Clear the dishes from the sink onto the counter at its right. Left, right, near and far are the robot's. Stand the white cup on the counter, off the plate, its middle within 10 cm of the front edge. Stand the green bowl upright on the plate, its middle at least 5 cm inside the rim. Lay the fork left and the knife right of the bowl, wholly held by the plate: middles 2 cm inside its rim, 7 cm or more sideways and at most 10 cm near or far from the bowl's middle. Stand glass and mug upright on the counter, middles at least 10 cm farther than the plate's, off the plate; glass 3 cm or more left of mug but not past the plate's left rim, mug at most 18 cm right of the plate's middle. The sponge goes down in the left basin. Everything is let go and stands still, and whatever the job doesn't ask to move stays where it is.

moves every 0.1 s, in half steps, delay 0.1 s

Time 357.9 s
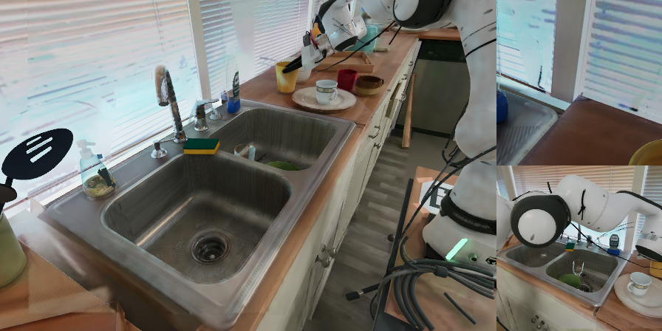C535 R536582547416552518513486598012e610511425

R499504503
R498504501500498500518
R498502501500498500518
R498500501500500500513
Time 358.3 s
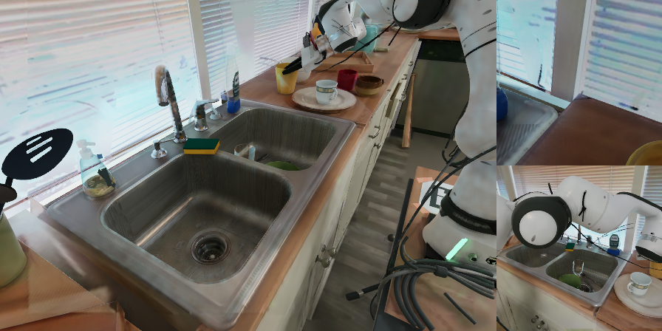C535 R535581548416551518513486598028e610512425

R502508499
R502508499
hold
R524486495
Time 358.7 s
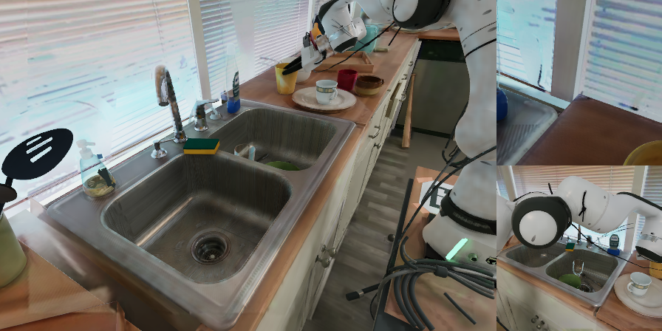C535 R536582548416551518513486598028e611510425

R550472490
R569462478498500496500
R568464475496500491500
R549476477495500489500
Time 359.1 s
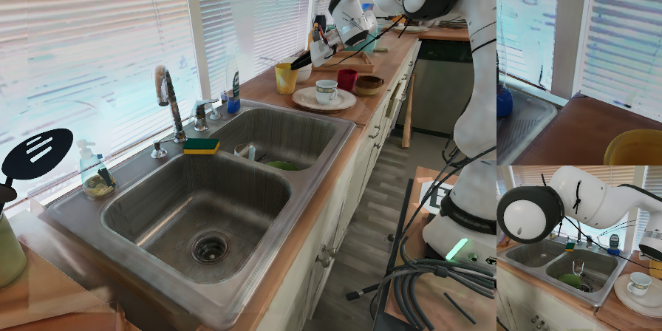C535 R548575545418554518513486598028e614505422

R543486480489502481500
R546492476485504474500
R529494482491504480500
R521492484492504484500
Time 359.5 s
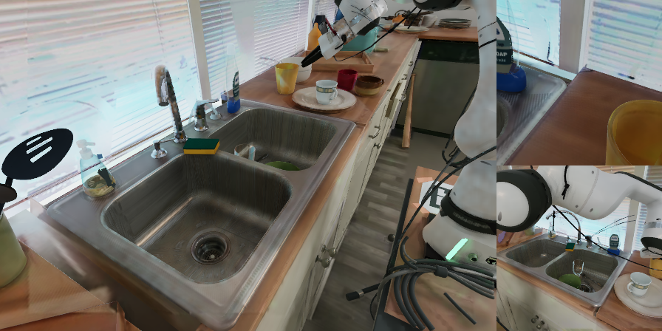C535 R556572541426566516513491599028e615500417

R528504485490504483500
R529498486490502483500
R518490487494502487500
R516496492495502489500
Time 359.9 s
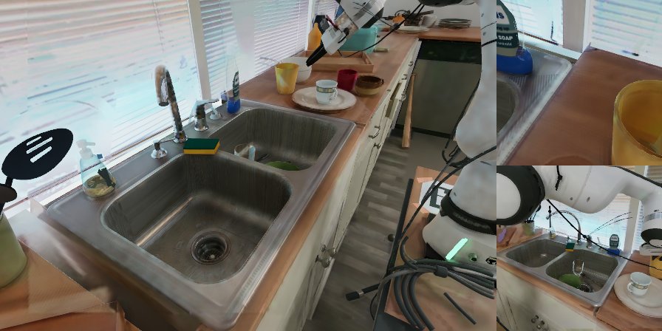C535 R561572539434574513514495599028e614498415

R514500491496502491500
R514498491494502492500
R515496491494502492500
R515496491496500491500
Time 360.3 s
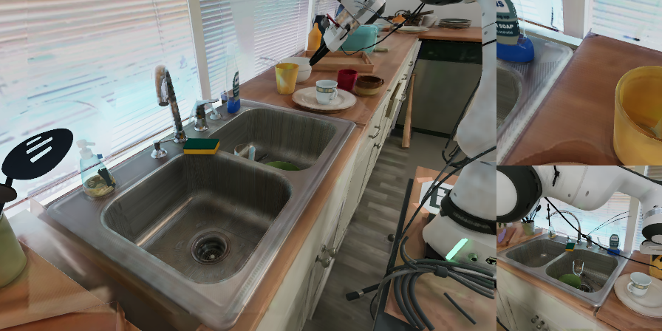C535 R563572537439578511515498599028e614497414

R510498493497500493500
R505500496
hold
hold
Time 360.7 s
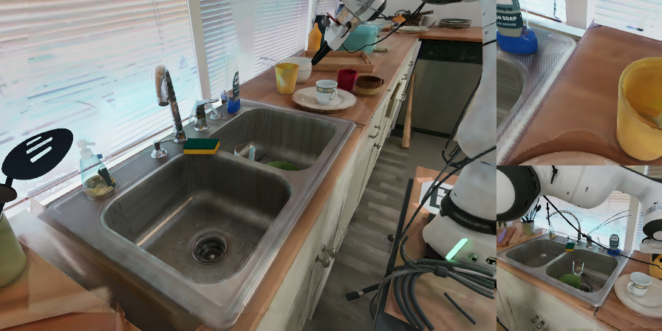C535 R564571537441580510515499599028e614497413

hold
hold
hold
hold
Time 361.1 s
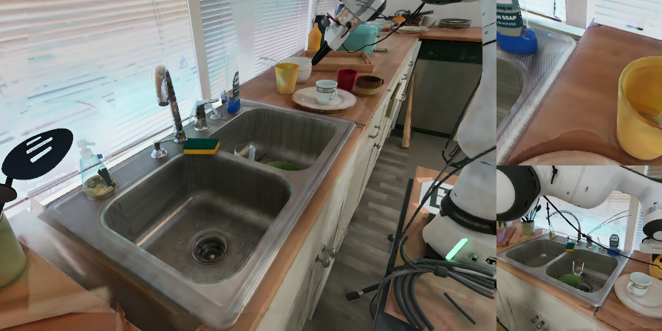C535 R565571537441580510515499599028e613497413

R516502492494502487500
R533506485488504475500
R539506479484506466500
R540506477482506466500
R543508480484506466500
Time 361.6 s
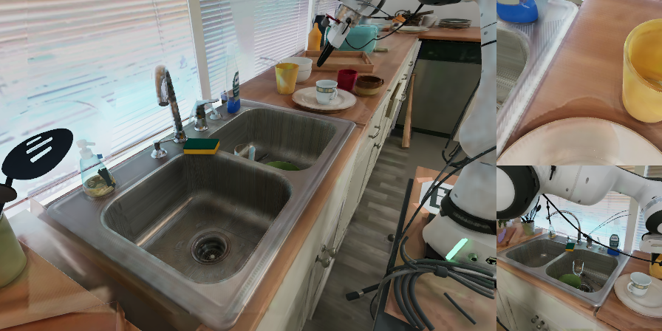C535 R572573532460592502519506598028e612497413

R542508482485504467500
R524504489491502480500
R518504491490502483500
R524504491491504482500
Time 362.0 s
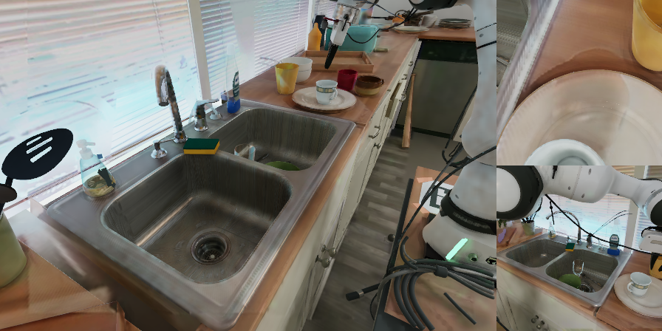C535 R579575529478597494524511596028e609499415

R524504491491504480500
R514500493494502487500
R514502493495500489500
R515502495495502489500
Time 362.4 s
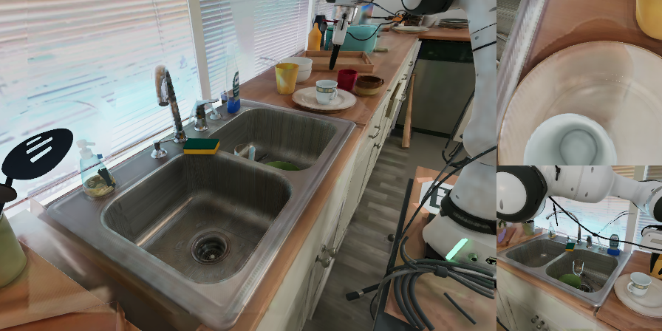C535 R583575528487599490526513596028e608501416

R513502494494502487500
R512502497495502489500
R514502496495502489500
R509500496497500495500
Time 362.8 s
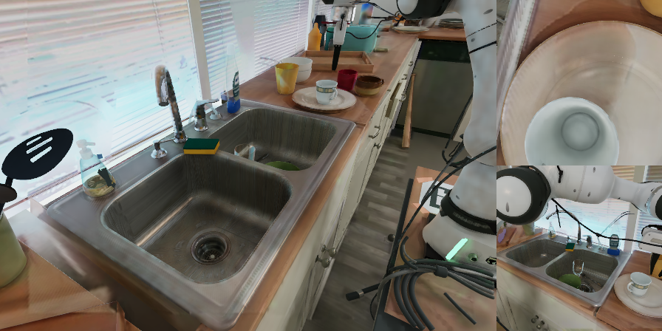C535 R585576526495599486529515595028e607503417

R502498499
hold
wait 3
R486526502
R469550506
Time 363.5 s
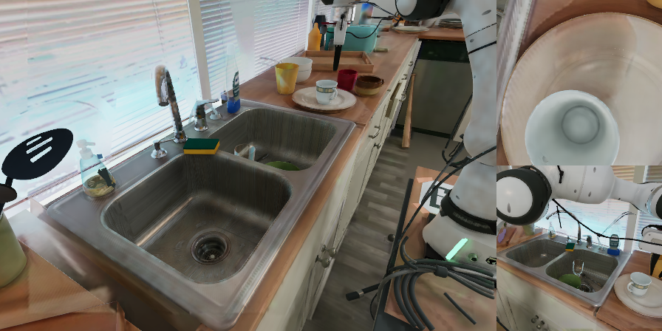C535 R585576526495599486529515595028e606504418

R470552507
R482552504
R492552497
R496544495
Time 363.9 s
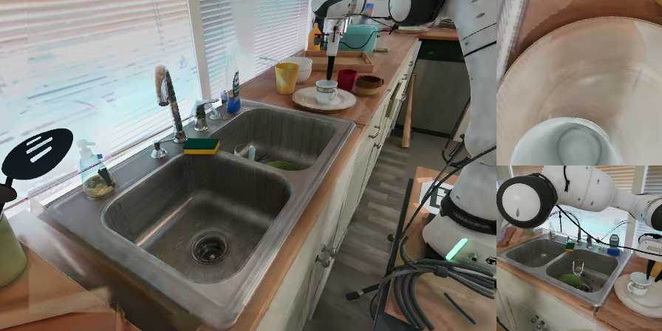C535 R581588526495599486529515595028e604506419

R494530496
R497510499
R500504500500500500472
R500504500500500500472
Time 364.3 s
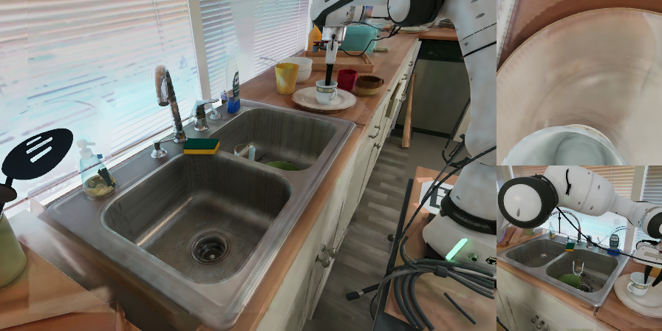C535 R580593526496599486529515595014e603506419

R498500501500500500486
R498500501500500500495
R498500501500500500495
R498500501500500500495
R511480504
R521458508
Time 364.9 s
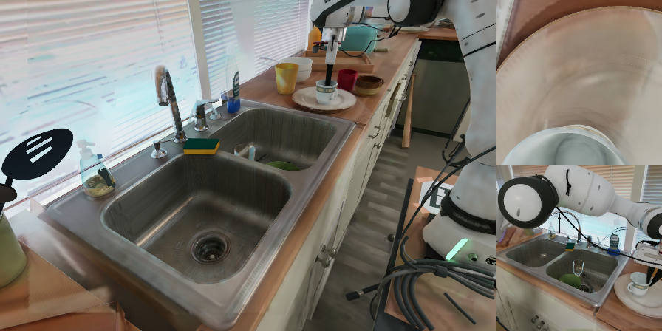C535 R580592526496599486529515595006e604506419

R538456511
R540470510
R535490508
R526492508
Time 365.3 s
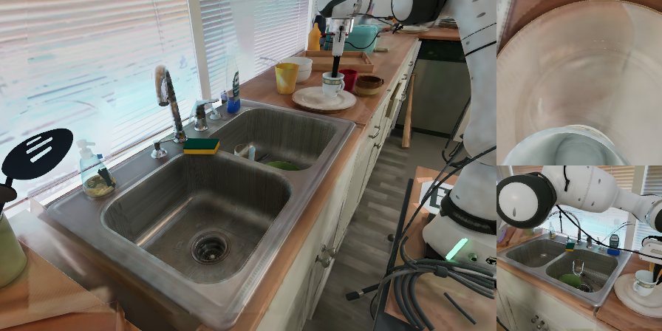C535 R588586528495599486529515595006e606505420

R515490504
R515492504
R515496504
R518496505
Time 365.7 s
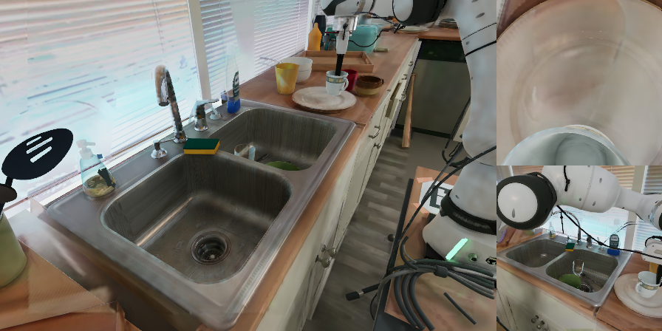C535 R591584529495599486529515595006e607506420

R518494505
R515494504
R513496505
R510498502
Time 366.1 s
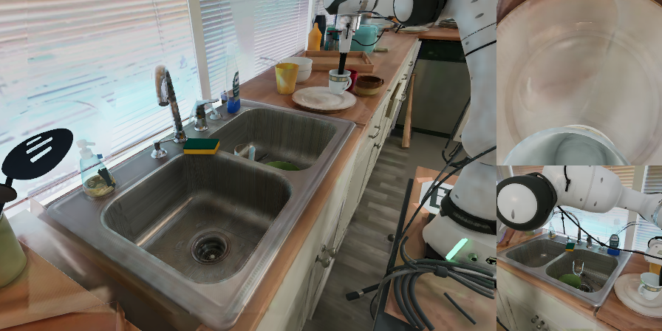C535 R594583530496599486529515595006e608506421

R504498500
hold
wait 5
R528498509
R557498517
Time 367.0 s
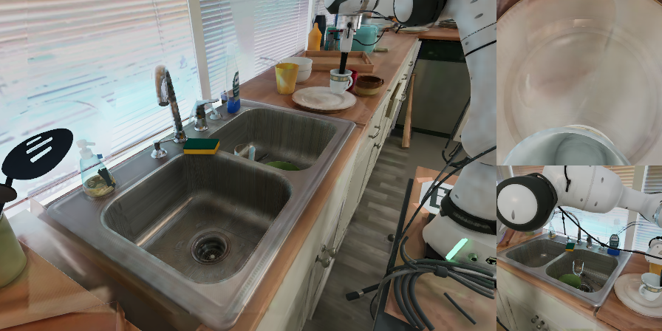C535 R595583531496599486528515595006e609507422

R555498518
R550500516
R548498517
R568498523
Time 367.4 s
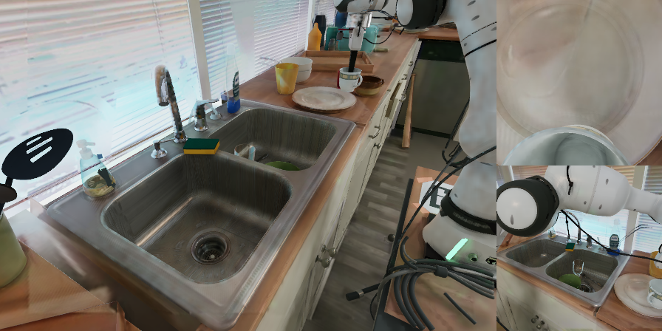C535 R607582534496599486529515595006e613509424

R545500516
R535500514
R541500516
R573500523
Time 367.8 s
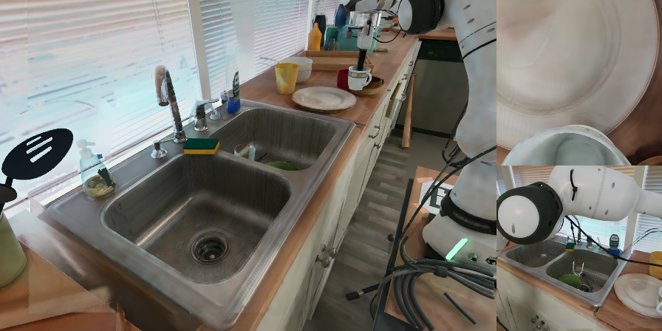C535 R618582538496599486529514595006e616512427

R550502516
R520528510
R508554507
R519556509
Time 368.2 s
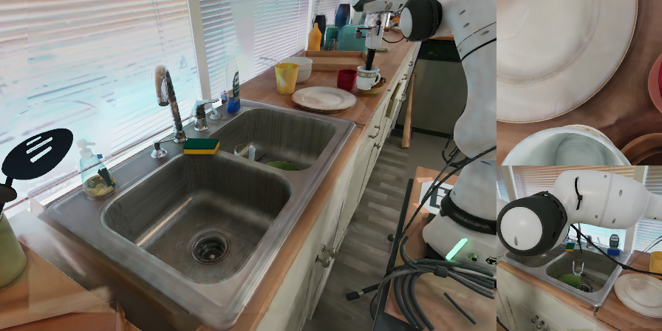C535 R625587540496599485528515595006e620516430

R517540508
R499522503
R493516499
R497518499
